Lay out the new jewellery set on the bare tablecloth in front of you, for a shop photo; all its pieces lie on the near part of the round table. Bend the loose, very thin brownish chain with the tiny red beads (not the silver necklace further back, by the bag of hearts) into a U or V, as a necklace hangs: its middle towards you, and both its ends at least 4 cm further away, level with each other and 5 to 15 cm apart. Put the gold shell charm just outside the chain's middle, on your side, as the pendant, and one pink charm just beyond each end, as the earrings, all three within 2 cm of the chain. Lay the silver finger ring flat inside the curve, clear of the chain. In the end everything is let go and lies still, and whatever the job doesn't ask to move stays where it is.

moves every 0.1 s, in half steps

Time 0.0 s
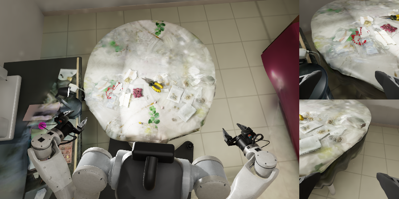C570 R607759303476559577595499530083e569738199 L408759321538559571588501452083e426737210

L510506499500504502460
L520512499500508502460
L527516498500510502463
L527516498498510502483e488482486
L520512499498508502493e484480486
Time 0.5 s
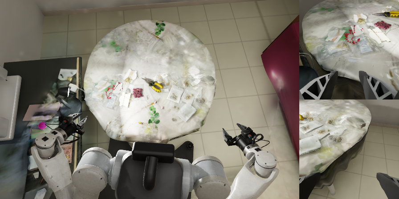C570 R607759303476559577595499530083e569738199 L413762320542560568584502446033e425735208

L520508499500508502500
L527506498500510502500
L531508498499512504500
L531508498499512504500
L531508498500512502500e483484494
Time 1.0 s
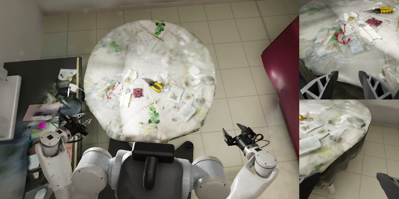C570 R607759303476559577595499530083e569738199 L418764320546561565580504440032e424734207

L531506498497512504500e481482493
L521506497498508502500
L520504499500508502500
L525506497500510502500
L531506498499512504500
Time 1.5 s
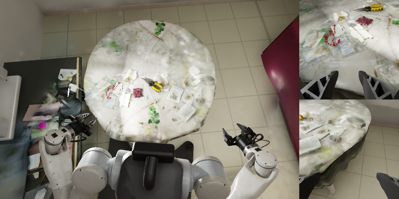C570 R607759303476559577595499530083e569738199 L425765320550563560574505433032e420731207

L531508498499512504500
L531508498499514504500e480488501
L529506498497512504500e479486503
L529506498498512502500
L529506498500512502500
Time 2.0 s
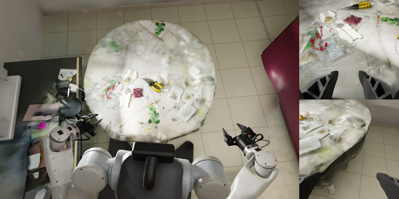C570 R607759303476559577595499530083e569738199 L433767319554565553566506425032e417729208

L529506498499512504500
L531506498499514504500
L531506498499514504500
L524504499500510502500
L526504500500510502500
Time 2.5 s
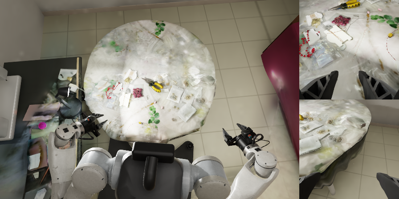C570 R607759303476559577595499530083e569738199 L439769318558567547557507418032e414729210

L528506500499514504500
L530504500499514504500e476492515
L531504498499514504500
L531506496497514504500
L520504499500510502500
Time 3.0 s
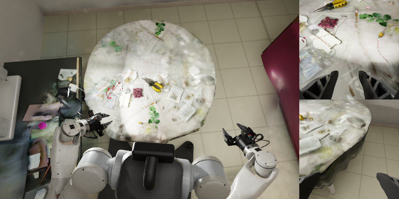C570 R607759303476559577595499530083e569738199 L447770318561569539547508412032e409727214

L520504501500510502500
L526506500499512504500
L529506498499514504500
L531506498500514502500
L529506498499514504500
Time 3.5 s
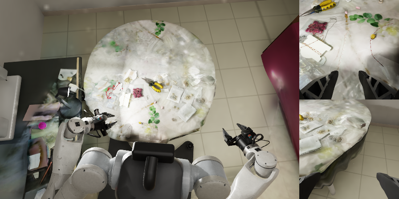C570 R607759303476559577595499530083e569738199 L453772318563571532537509408032e405727218

L529506498497516504500
L529506498497516504500
L528506500499514504500
L529506498499514504500
L524506499499512504500
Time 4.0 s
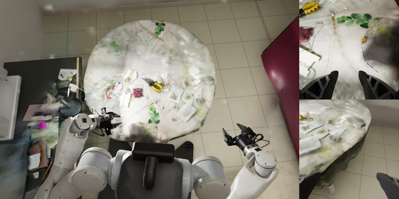C570 R607759303476559577595499530083e569738199 L460773317564574523524509403032e401727225

L524506499499514504500
L526506500497516504500
L526508500497516504500
L526508500499516504500e478490541
L518506498499512504500e482490530
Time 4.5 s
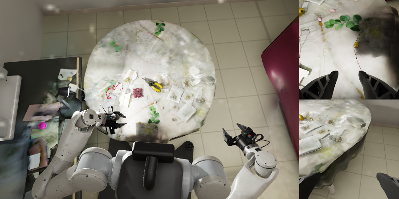C570 R607759303476559577595499530083e569738199 L467775317564576513511508401032e397727235

L518504498499512504500
L524506499499516504500
L526508500499518504500
L524508499497516504500
L524508499497518506500
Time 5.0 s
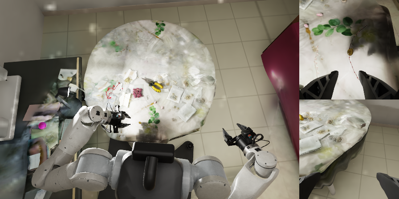C570 R607759303476559577595499530083e569738199 L473777316562578503496507400032e395727244

L524508499499518506500e493494553
L524506501499518506500e493492550
L520506501499516504500
L518506502499514504500
L516508500499514504500
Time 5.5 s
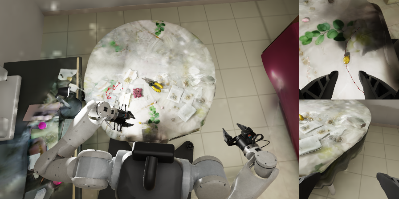C570 R607759303476559577595499530083e569738199 L479779315558581493481505402032e395727255

L516506500499514504500e501494540
L514504500497514504500e497488540
L512504502499512504500
L508504501500508502500
L508504499500508502500
